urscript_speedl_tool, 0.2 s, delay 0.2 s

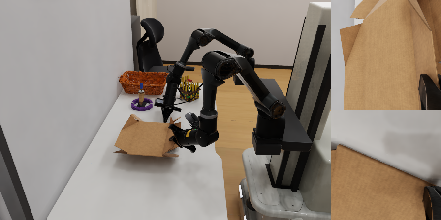R -2 739 1200, -20 77 -60, 93 34 12, 0. L 30 650 909, -53 53 66, 64 76 -9, 3. Camera 758, 0 49 87, 100 0 0

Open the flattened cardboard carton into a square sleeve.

speedl(in_tool([0.000, 0.000, 0.000, 0.00, 0.00, 0.00]), a=5) # right
rq_move(255) # right
speedl(in_tool([-0.001, -0.003, 0.001, 0.00, 0.00, 0.00]), a=5) # left
rq_move(255) # left
